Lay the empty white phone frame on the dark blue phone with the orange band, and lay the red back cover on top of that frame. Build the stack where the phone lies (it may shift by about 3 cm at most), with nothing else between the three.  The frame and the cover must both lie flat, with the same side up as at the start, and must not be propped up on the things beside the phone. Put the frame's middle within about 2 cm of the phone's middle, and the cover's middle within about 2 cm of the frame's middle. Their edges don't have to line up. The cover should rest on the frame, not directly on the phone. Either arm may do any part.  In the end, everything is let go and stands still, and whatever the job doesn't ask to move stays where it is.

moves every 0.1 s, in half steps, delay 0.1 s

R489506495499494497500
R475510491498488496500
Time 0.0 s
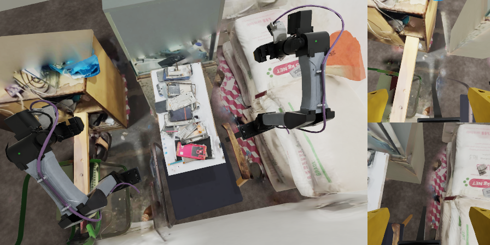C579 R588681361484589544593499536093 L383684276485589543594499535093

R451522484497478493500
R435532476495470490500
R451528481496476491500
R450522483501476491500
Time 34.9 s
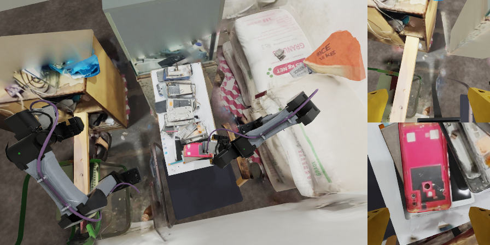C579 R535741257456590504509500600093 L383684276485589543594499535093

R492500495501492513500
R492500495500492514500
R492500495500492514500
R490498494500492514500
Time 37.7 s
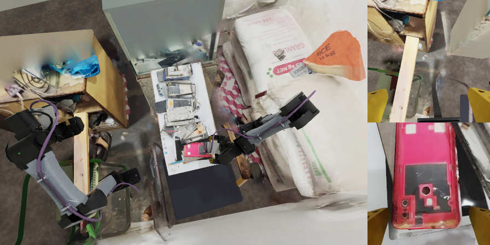C579 R535752257442582501502501600093 L383684276485589543594499535093

R509532501504496493500
R513536501505496492500
R500500500500500500500
R500500500
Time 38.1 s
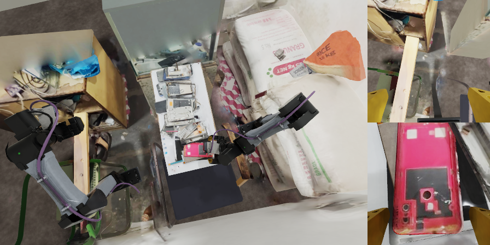C579 R533752257440580501503501600093 L383684276485589543594499535093

hold
hold
R503504499501500498494
R503506499501498498494
R503506499501500498488
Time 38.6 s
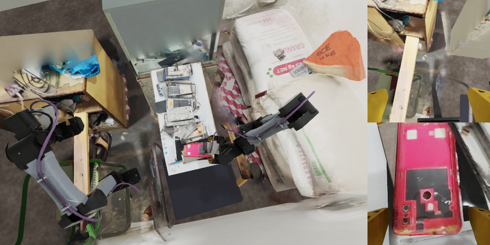C579 R533752257440580501503501600089 L383684276485589543594499535093

R503506499500500500488
R503506499500500500488
R503506499501500498488
R503506499501498498488
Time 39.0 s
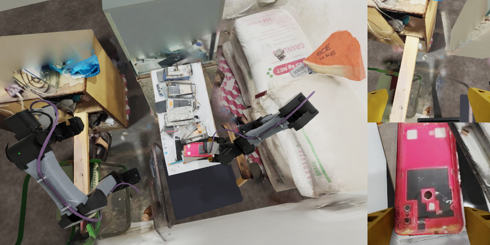C579 R533752257440580501503501600077 L383684276485589543594499535093

R503506499501498498494
R503506499501500498494
R503498492499500497494
R505490484501500498504
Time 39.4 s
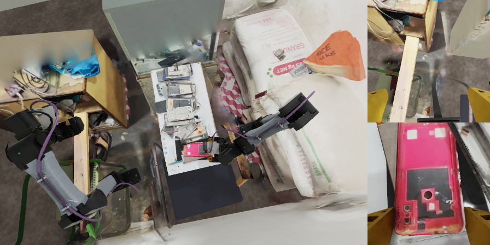C579 R533752257440580501503501600076 L383684276485589543594499535093

R508486472
R511482460
R506464464
R498448473
